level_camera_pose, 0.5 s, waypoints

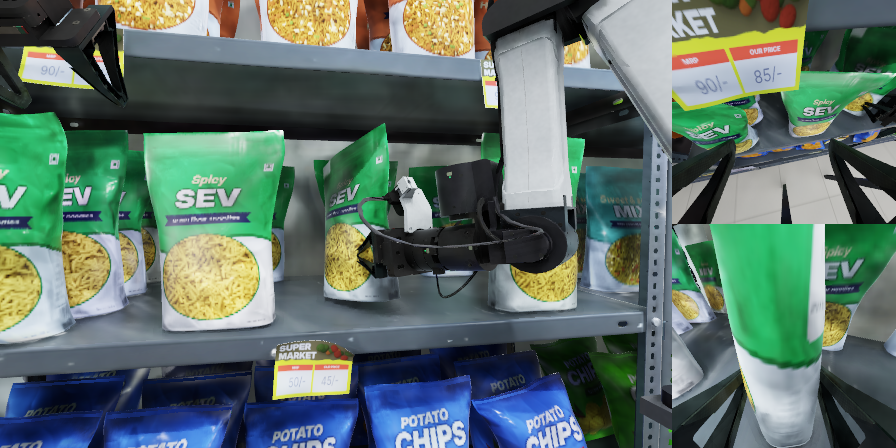R 68 64 516, -56 14 82, 82 -1 57, 70. L -266 -122 310, 1 54 84, 100 1 -2, 97. Camera 156, 0 3 100, 100 0 0
R517516379444514582582499557070 L434470328501554584600501498097

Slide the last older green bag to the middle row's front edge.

R518515375415512551552500586065 L434470327502555584600500498098
